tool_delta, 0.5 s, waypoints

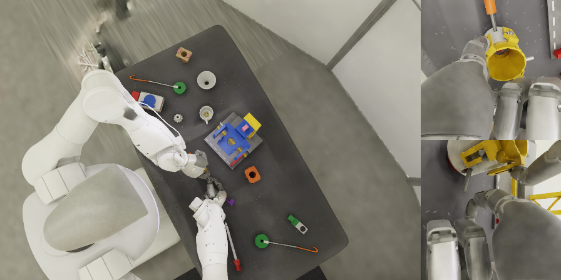R -2 1278 39, -37 45 81, -38 -87 31, 0, tips -41 -94 187, -39 -97 187, -23 -77 97, -4 -81 91, 15 -88 82. L -55 1220 90, 16 94 29, 90 -1 -44, 67, tips -52 61 200, -52 143 199, -21 75 100, -1 76 94, 18 83 84. Camera 1322, 0 99 16, 100 0 0

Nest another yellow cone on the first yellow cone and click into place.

R493507469500499499502t499503502i499497502 L500500500503500490457t500500500i500499500
